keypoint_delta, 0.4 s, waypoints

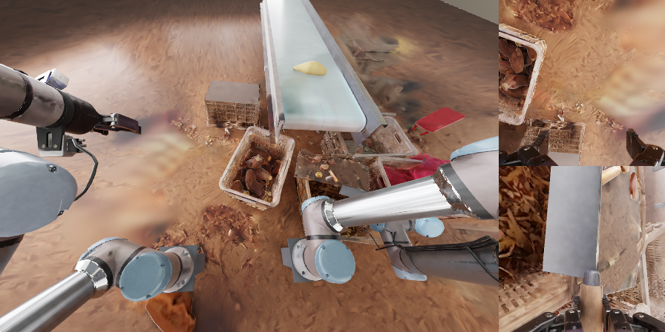R 709 761 266, 22 74 63, 18 -67 72, 26. L -356 338 303, 0 88 48, -100 1 -2, 87. Camera 812, 3 87 49, 100 -3 0

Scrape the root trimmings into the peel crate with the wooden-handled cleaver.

R494476484506482518496516481
